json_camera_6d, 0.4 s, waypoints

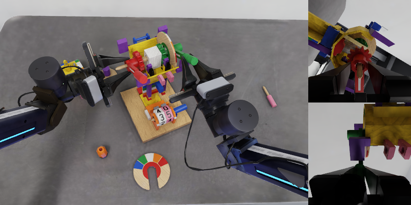R 80 -102 550, -41 -88 24, -90 35 -24, 18. L -71 -94 590, 90 -38 23, -22 -84 -49, 30. Camera 700, 2 -51 -86
{"right": {"position": [0.080, -0.102, 0.550], "rotation": [-0.129, 0.314, 0.941, -0.904, 0.352, -0.241], "gripper": 0.018}, "left": {"position": [-0.071, -0.094, 0.590], "rotation": [-0.383, -0.390, 0.837, -0.223, -0.841, -0.494], "gripper": 0.030}}

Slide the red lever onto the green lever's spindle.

{"right": {"position": [0.079, -0.102, 0.550], "rotation": [-0.127, 0.326, 0.937, -0.903, 0.352, -0.245], "gripper": 0.000}, "left": {"position": [-0.059, -0.097, 0.592], "rotation": [-0.390, -0.395, 0.831, -0.222, -0.836, -0.502], "gripper": 0.000}}
